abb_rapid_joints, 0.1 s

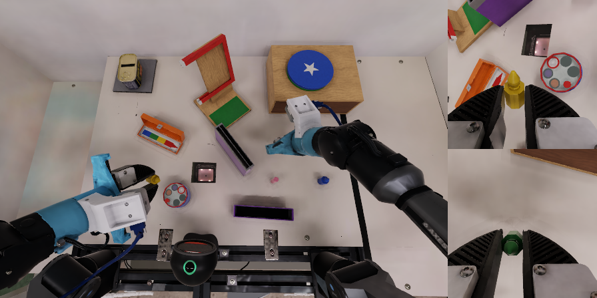R joints 15 88 -49 -1 35 3, 321 -194 51, 33 9 -94, 26 -96 0, 19. L joints -32 51 -34 -10 42 62, 198 141 138, 45 -40 -80, -89 -15 -43, 20. Camera 142 -26 585, 28 1 -96, 0 -100 -1
T_ROB_R: MoveAbsJ [15.5,88.2,-49.1,-1.0,35.1,2.8], vmax, fine, tool0;
T_ROB_R: g_MoveTo 19.3;
T_ROB_L: MoveAbsJ [-31.6,50.6,-34.0,-9.7,42.0,62.3], vmax, fine, tool0;
T_ROB_L: g_MoveTo 19.8;

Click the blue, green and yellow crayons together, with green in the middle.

T_ROB_R: MoveAbsJ [8.5,72.3,-42.5,-1.8,45.0,5.2], vmax, fine, tool0;
T_ROB_R: g_MoveTo 7.4;
T_ROB_L: MoveAbsJ [-39.1,56.1,-37.7,-26.7,33.2,56.5], vmax, fine, tool0;
T_ROB_L: g_MoveTo 7.7;
